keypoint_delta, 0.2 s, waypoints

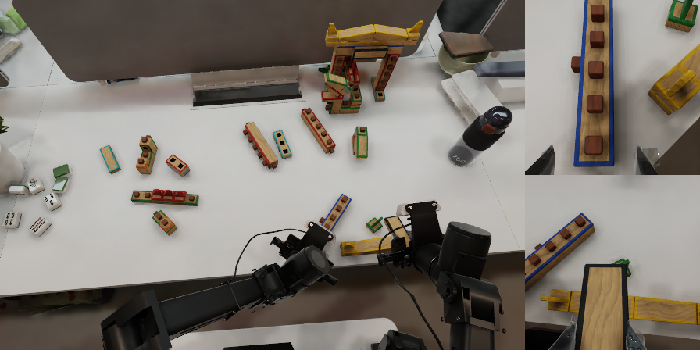R 290 715 214, -10 77 63, 99 -1 17, 31. L 111 837 222, 42 71 57, 81 -1 -59, 48. Camera 903, -2 89 46, 100 2 0

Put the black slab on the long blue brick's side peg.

R500500500512499502488500498 L500498501502499501494499505
